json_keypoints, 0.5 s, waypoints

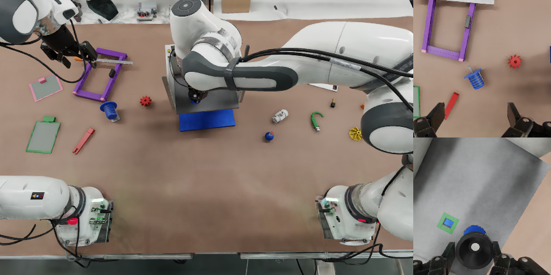R 386 69 240, -1 0 -100, -80 -59 1, 52. L 437 453 332, 0 1 -100, 0 -100 -1, 83. Camera -51 23 935, 35 0 -94, 0 -100 -1
{"right": {"points": [387.3, 69.0, 359.8, 414.7, 90.4, 239.5, 357.2, 47.9, 240.1]}, "left": {"points": [436.2, 452.3, 451.8, 437.0, 401.7, 331.5, 436.5, 504.2, 332.0]}}

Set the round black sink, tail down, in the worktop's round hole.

{"right": {"points": [389.4, 70.3, 345.2, 401.0, 79.3, 225.1, 375.6, 60.6, 225.4]}, "left": {"points": [436.9, 453.0, 451.6, 437.9, 402.0, 331.6, 437.1, 504.2, 331.6]}}
